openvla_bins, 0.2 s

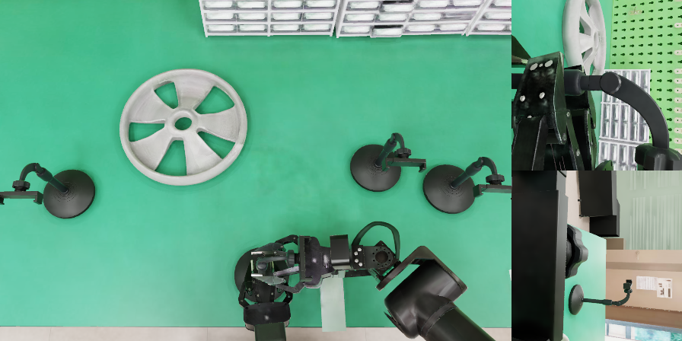R 6 173 815, -98 7 18, 0 -93 36, 32. L 13 188 863, -8 -85 52, 100 -8 2, 32. Camera 947, -1 -36 -93

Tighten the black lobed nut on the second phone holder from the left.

136 128 127 128 128 128 172 129 134 123 129 128 129 101
